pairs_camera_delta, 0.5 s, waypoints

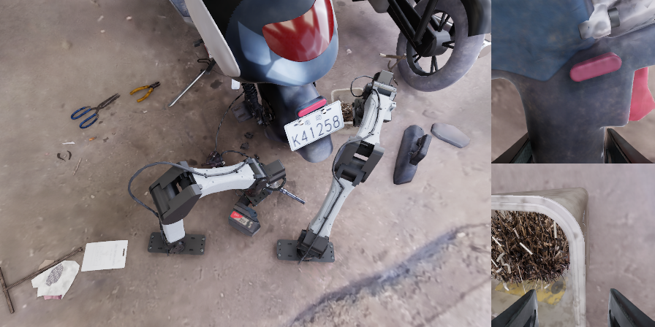R 446 -177 999, 14 16 98, -4 99 -15, 47. L 19 117 943, -5 33 94, 66 72 -22, 47. Camera 951, -1 -45 -89

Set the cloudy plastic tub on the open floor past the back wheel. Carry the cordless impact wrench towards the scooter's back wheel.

R: position x=+5 y=+6 z=-19 rotation rx=-2.6 ry=+2.3 rz=-0.6 | L: position x=-1 y=+0 z=+0 rotation rx=+0.2 ry=-0.5 rz=+0.3 grip=-45
